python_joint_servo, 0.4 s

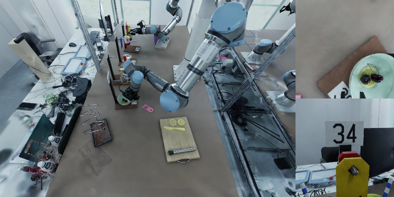R joints 38 -80 97 -49 39 71, 661 -444 237, 94 -26 -22, -27 -96 0, 63. L joints -55 -122 -86 70 118 65, 552 463 112, 24 -11 -96, 84 -47 27, 25. Camera 403 1107 996, 1 -59 -80, -100 -4 2
right.servo_j([0.662, -1.404, 1.686, -0.848, 0.688, 1.242])
right.gripper.move(0.063)
left.servo_j([-0.959, -2.126, -1.495, 1.219, 2.065, 1.137])
left.gripper.move(0.025)

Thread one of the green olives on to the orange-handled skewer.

right.servo_j([0.589, -1.470, 1.806, -0.957, 0.627, 1.311])
left.gripper.move(0.026)
